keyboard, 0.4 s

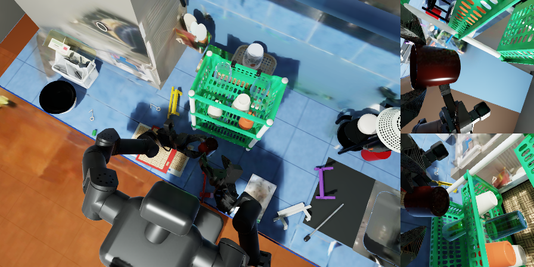R 56 1159 236, -18 50 85, 90 43 -6, 85. L 36 1220 268, 88 -36 -31, -44 -39 -81, 73. Camera 1435, 0 96 27, 100 0 0

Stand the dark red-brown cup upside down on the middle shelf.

R> a1 f7 w9 L> a1 w2 x41
